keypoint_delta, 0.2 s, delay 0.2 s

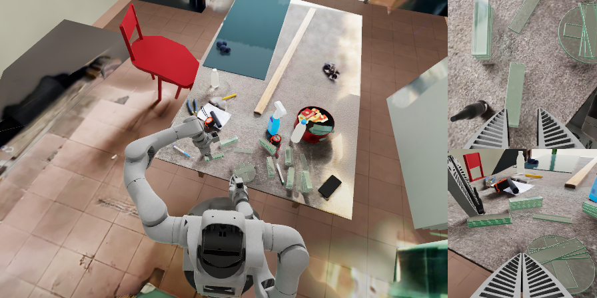R 80 1259 575, -11 53 84, 99 0 14, 0. L -64 1249 709, 19 98 10, 41 1 -91, 43. Camera 1323, 1 85 52, 100 -2 0

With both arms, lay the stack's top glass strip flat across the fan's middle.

R500500500 L519496525493502489498502501
